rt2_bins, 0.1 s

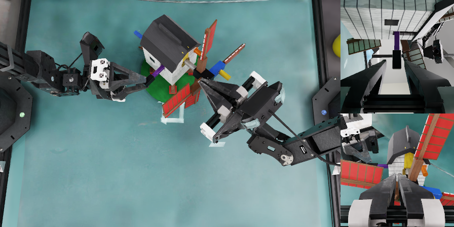R 25 -67 206, 68 71 -17, 72 -69 0, 0. L 50 65 139, -1 -99 12, 6 12 99, 26. Camera -165 -11 786, 22 2 -98, 1 -100 -2

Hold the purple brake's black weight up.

0 129 128 128 128 128 128 255 128 127 128 128 128 128 155
